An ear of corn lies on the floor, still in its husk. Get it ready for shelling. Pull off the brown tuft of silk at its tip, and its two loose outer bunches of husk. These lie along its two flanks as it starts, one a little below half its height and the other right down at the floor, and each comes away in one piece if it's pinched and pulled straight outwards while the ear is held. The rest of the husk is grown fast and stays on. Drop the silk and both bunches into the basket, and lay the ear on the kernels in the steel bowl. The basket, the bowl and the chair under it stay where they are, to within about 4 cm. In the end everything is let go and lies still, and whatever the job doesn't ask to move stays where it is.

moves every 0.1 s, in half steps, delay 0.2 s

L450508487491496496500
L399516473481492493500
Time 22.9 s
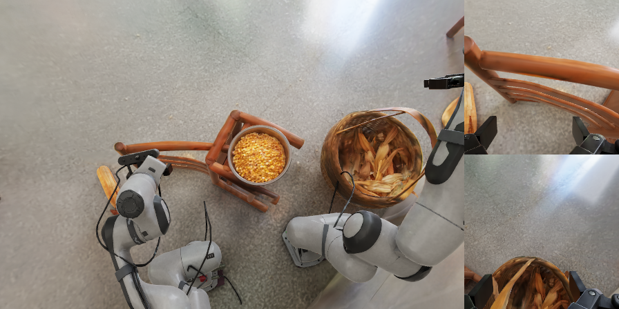C574 R656688361490587548598500520089e602687245 L434758312489587548597500522088e482713168

L354522464474490489500
L331522460468490487500
L323522464464490486500
L323524466460490485500
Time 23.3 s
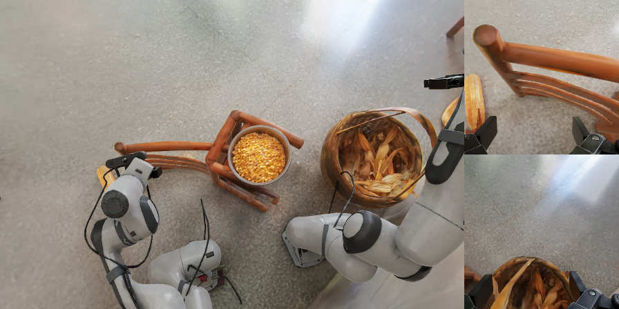C574 R656688361490587548598500520089e602687245 L422760307490590543596498526088e482709172

L327530473460490487500
L331538480458490487500
L341550491458490487500
L349558500458490487500
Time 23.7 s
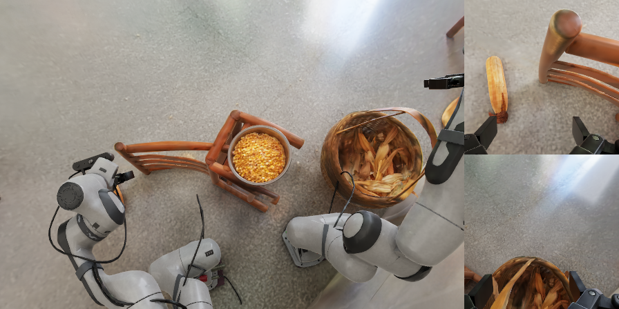C574 R656688361490587548598500520089e602687245 L398764301495595529594495533088e475697187

L361572511458490487500
L372582522460490485500
L388594541461490483500
L401604555463490482500
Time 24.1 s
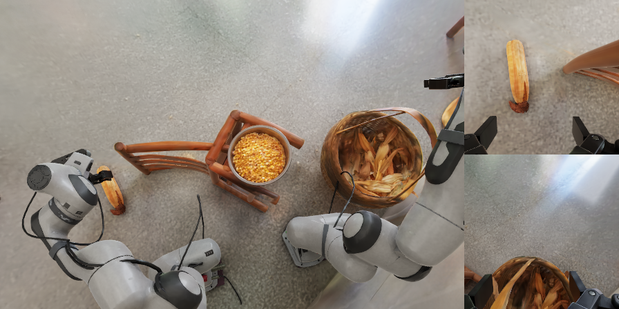C574 R656688361490587548598500520089e602687245 L377774299499599512592496540088e463688209

L413616570463490484500
L419626578463490484500
L426634586463492484500
L427638588463492484500
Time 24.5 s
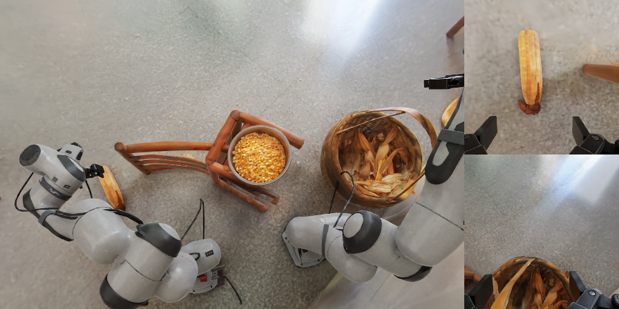C574 R656688361490587548598500520089e602687245 L364790305506600496588497546088e451688237

L428638591463490484500
L428640591465490485500
L444598570474492487500
L459556545484494492500
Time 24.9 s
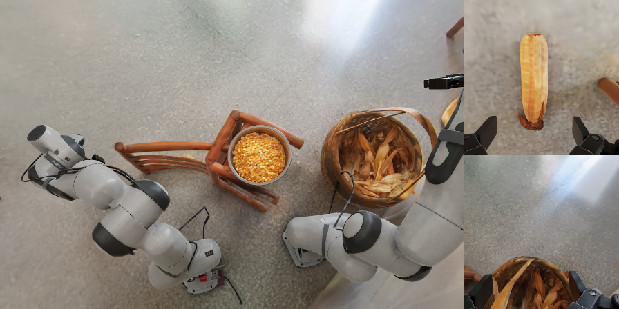C574 R656688361490587548598500520089e602687245 L356811315513597479586499551088e439699265

L476516527493494494500
L489486518499494496500
L496476514501494496500
L501478511501496496500
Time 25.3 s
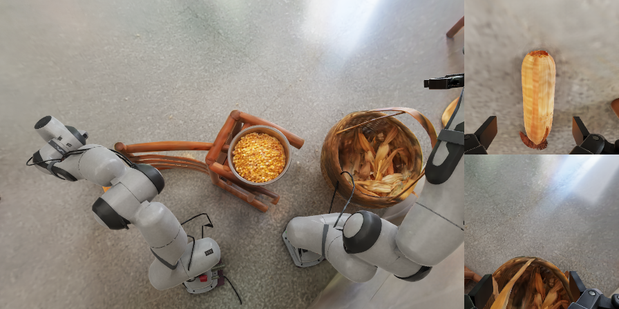C574 R656688361490587548598500520089e602687245 L350824321516594469585502552088e431713279

L504488509
L507500506
L505506503
L504506501
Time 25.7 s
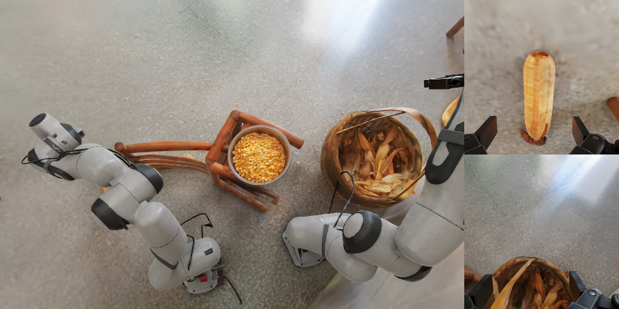C574 R656688361490587548598500520089e602687245 L349820322518594470585501553088e430714279

L501506498
L499504498
L499504498
hold
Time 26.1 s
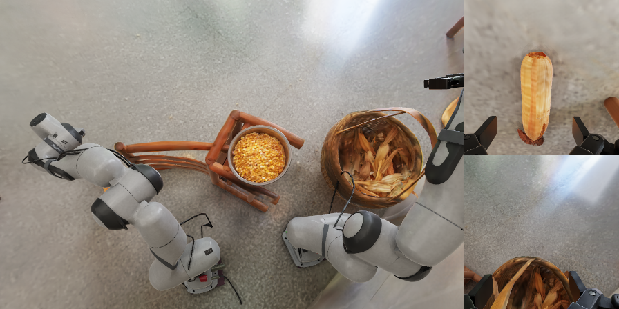C574 R656688361490587548598500520089e602687245 L350820323518594470584500554088e430714279

hold
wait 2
L505536489502502501500
L510574478502506501500
L515610467502508501500
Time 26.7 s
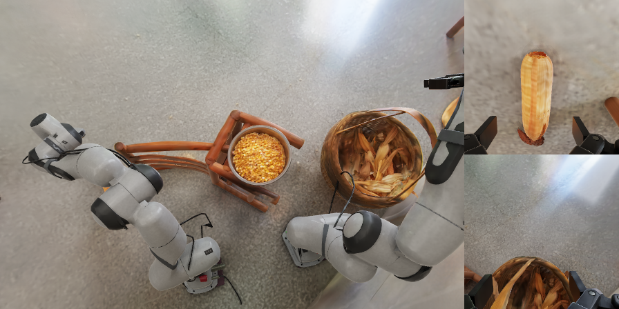C574 R656688361490587548598500520089e602687245 L350821322519594470584500554088e429714279

L518630461502512501500
L520626462502510501500
L520616464504508499500
L515584473504508499500
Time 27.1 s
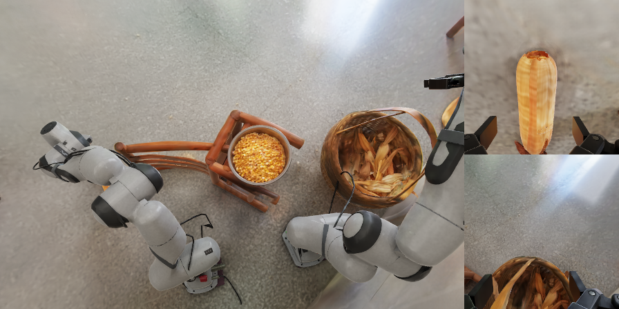C574 R656688361490587548598500520089e602687245 L352835318518593469585501552088e429716280

L509558480504506499500
L503528490506506502500
L501510498506506502500
L499502502506506502500
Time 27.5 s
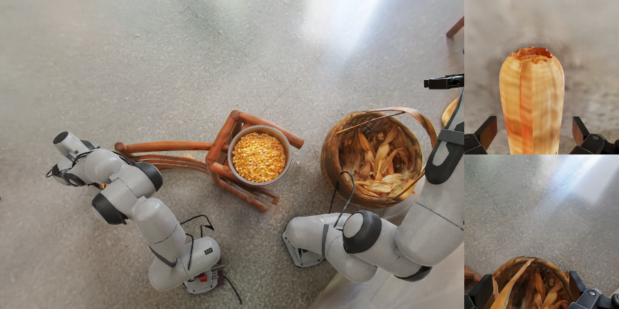C574 R656688361490587548598500520089e602687245 L354849313518593468586501551088e427720282

L499500502506506502500
L501500502506506502500
L502500501506506502500
L504500499504504499460
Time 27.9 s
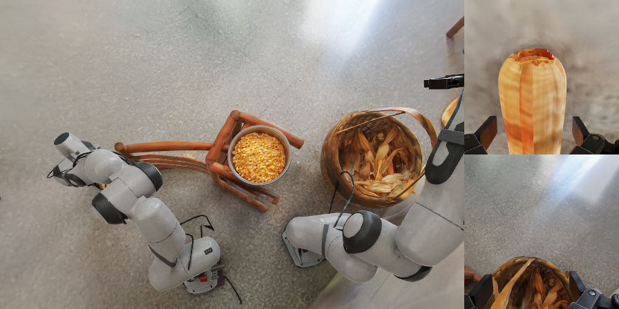C574 R656688361490587548598500520089e602687245 L354850313518593468586501551088e427720283

L507498498502502499460
L506494500502500499460
L504494499502500501460
L502494501502500501460
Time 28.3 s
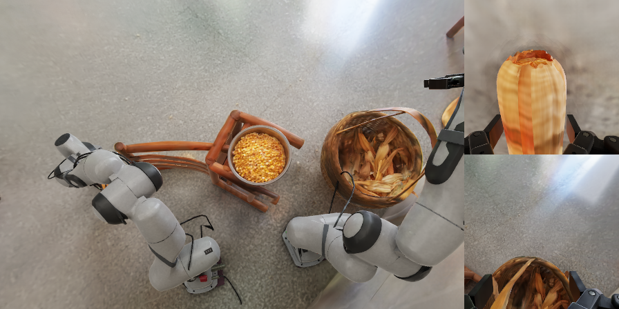C574 R656688361490587548598500520089e602687245 L354851313517594469587500549072e427720282

L501496498500500500460
L501498498500500500460
L500498500498500499460
L498498499498500499460
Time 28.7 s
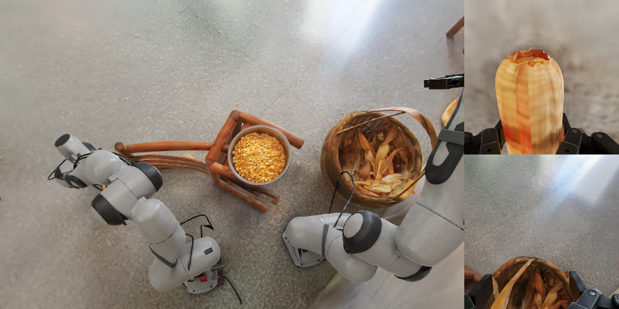C574 R656688361490587548598500520089e602687245 L355850313517594470587500549060e428719282

hold
L498450501
L495404503500496500490
L493358502
L492330500496494501490
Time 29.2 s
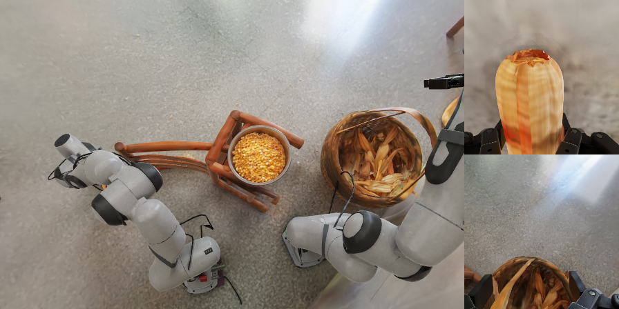C574 R656688361490587548598500520089e602687245 L355849314517594471587500549060e428717281

L489320495493494502490
L491324494493492502490
L492332492491492502490
L491338494491492504490
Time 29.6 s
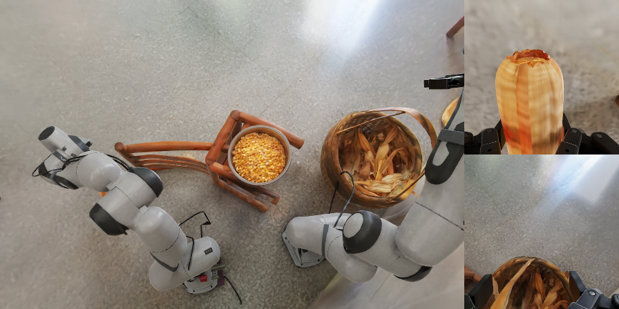C574 R656688361490587548598500520089e602687245 L354826316518595474586497551060e431709274

L492388492491492504490
L493436494489494503490
L494476490489494503490
L494498490487496503490
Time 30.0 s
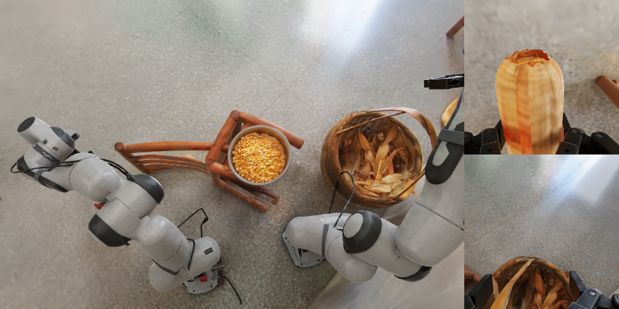C574 R656688361490587548598500520089e602687245 L353804316519595476585496552060e434703268

L492502492487496503490
L492502492487496503490
L491500496489498503490
L489500501493498504490
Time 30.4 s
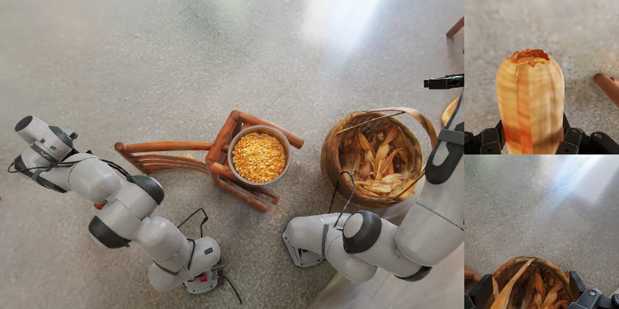C574 R656688361490587548598500520089e602687245 L354803315519595474585497553059e434702267

L491498502
L495498503
hold
hold
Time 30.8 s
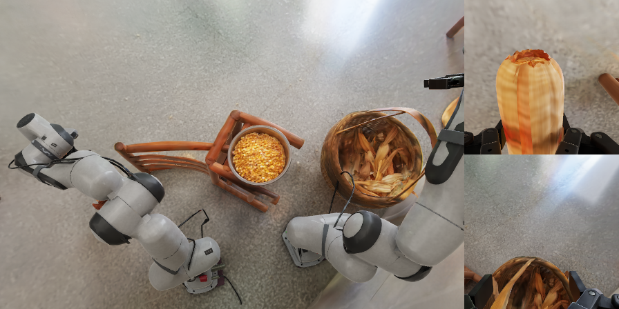C574 R656688361490587548598500520089e602687245 L353803315518594471584501554059e434704269

hold
hold
hold
hold
